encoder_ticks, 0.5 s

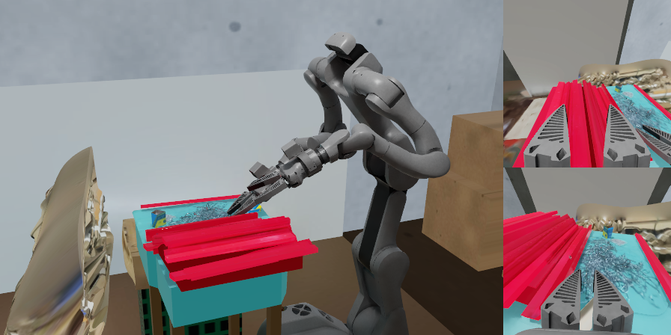R joints -80 -14 -33 -132 9 -39 -30, 433 -17 29, 84 15 -53, 18 -98 0, 30. L joints 93 19 -13 -166 -36 57 17, 432 204 196, 88 -12 -46, -14 -99 -1, 99. Camera 992 1679 865, -33 -88 -34, -94 35 0
1141,1893,1671,541,2154,1605,1710,30,3112,2268,1899,160,1642,2702,2240,99

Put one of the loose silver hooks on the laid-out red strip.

1144,1895,1677,540,2161,1607,1715,0,3112,2268,1899,160,1642,2702,2240,100
